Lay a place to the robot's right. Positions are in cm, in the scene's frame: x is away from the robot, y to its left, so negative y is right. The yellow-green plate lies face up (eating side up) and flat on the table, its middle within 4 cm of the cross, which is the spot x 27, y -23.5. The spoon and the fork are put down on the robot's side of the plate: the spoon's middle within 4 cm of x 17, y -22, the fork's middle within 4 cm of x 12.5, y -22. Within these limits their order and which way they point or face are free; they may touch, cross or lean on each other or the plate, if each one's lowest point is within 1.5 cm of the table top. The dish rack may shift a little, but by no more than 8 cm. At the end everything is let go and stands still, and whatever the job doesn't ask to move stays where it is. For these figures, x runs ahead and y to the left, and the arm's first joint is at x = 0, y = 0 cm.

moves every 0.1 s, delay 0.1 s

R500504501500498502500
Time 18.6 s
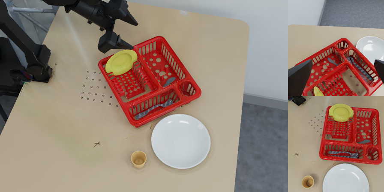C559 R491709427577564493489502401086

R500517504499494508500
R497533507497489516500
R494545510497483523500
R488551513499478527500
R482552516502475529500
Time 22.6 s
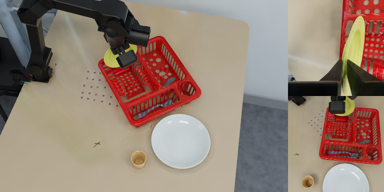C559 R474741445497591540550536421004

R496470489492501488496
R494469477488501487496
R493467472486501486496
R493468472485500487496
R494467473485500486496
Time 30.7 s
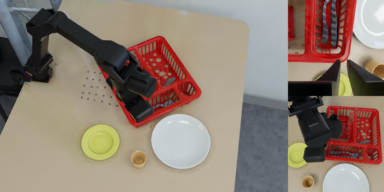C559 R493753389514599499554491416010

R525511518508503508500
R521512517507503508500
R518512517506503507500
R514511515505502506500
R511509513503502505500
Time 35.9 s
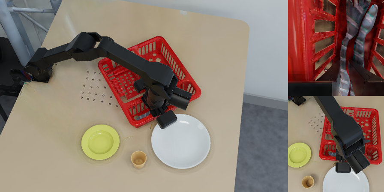C559 R505781402489598514554517417010

R499496500
R501487500502500502491
R502471499498500499491
R502456498493500496491
R502450498491500493491
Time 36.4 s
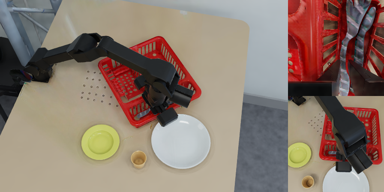C559 R506771402491599511554514417010

R501450498492500492491
R501470498496500495491
R501490499
hold
hold
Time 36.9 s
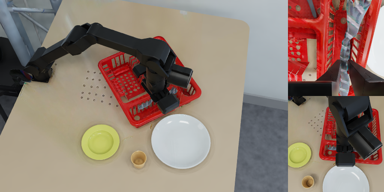C559 R506758401497600504554505416010

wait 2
R498500498500501500491
R494501493500506500491
R488502486500513500491
R481503480500519500491
R474503475500524501491
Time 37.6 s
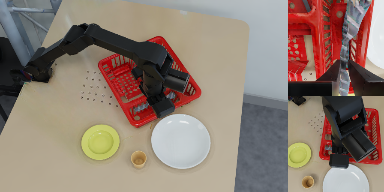C559 R502759396498600504541505409010

R468504472500529501491
R461507471500534501491
R455509471501538500491
R450510473501540500491
R446511477500542501491
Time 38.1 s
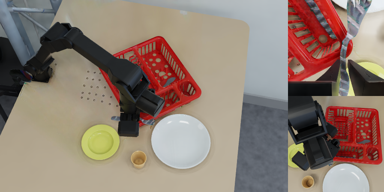C559 R483762381498600505481505402010

R443513482500543501491
R441515487500544500491
R441516492500543500491
R443517499501542501491
R446518504501541501491
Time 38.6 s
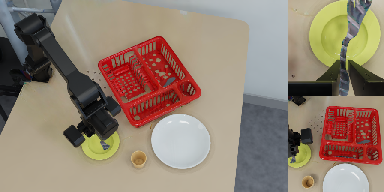C559 R454770374500600505419503441010

R449518508500539500491
R454517511500536500491
R460516513500532500491
R467514514500527501491
R474511512500522501491
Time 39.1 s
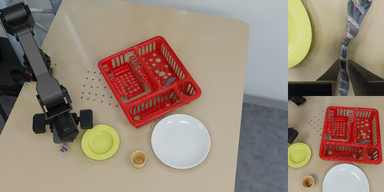C559 R432778379502600505400502498010

R482508510500516500491
R490505506500509500491
R496502502500504500491
hold
hold
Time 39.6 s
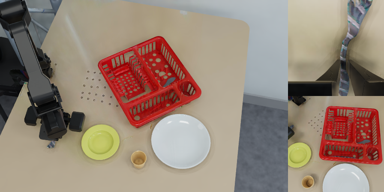C559 R427780381502600504401501513010

hold
hold
R500502500
R500505501
R500504500500500500517
R500501500500500500517
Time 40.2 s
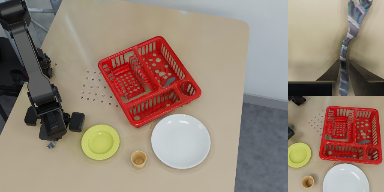C559 R427781381502600504401501513010

R500500500500500500516
hold
hold
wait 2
R500491500
R500482500
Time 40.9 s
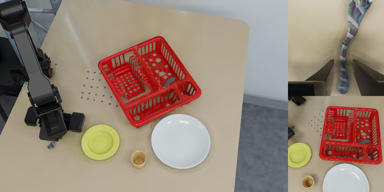C559 R427780381502600503401501513026

R500473500500500500491
R500469500500500500491
R500480499
R500493499
hold
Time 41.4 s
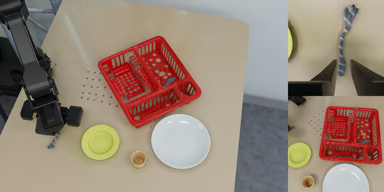C559 R427770381502600504401501513016

hold
hold
R502499499500498500500
R508497496500493500500
R516494492499487500500
R524491489499480500500
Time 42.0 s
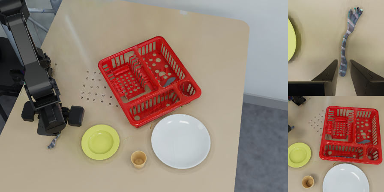C559 R430769379502600504400501505016

R532489488500474500500
R539488487500469500500
R546488489500465500500
R552488492499461500500
R557489496499459500500
